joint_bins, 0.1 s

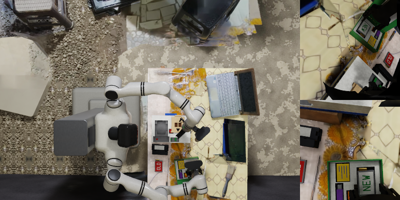R joints 75 80 -121 -32 -102 -94 94, 447 -260 54, 0 0 -100, 99 14 0, 57. L joints -92 -87 133 38 61 87 -169, 357 -41 122, -20 -45 -87, -70 -55 45, 0. Camera 201 215 1998, -1 -3 -100, 100 0 -1

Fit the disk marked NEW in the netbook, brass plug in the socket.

127 128 128 128 128 129 128 232 128 128 128 128 128 128 128 0
